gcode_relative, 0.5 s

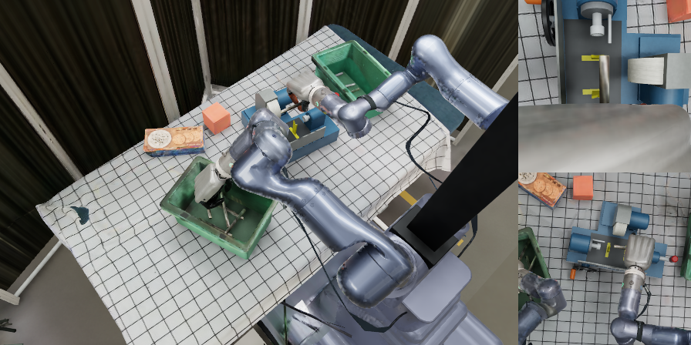R 508 -107 199, 15 15 -98, 98 -18 12, 8, tips -10 98 110, -28 109 139, -27 72 89, -41 85 76, -54 84 63. L 438 238 144, 0 -46 -89, 50 77 -40, 16, tips 0 100 109, 18 119 134, 22 85 85, 38 88 75, 62 88 84. Camera -26 490 1081, 41 -34 -85, -63 -77 0

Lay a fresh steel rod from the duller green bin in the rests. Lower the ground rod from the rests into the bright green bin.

T1 G91 G1 X0.0 Y0.0 Z0.0 A0.0 B0.0 C0.0 S0.0
T2 G91 G1 X0.8 Y0.4 Z-26.5 A0.0 B0.0 C-0.1 S23.7
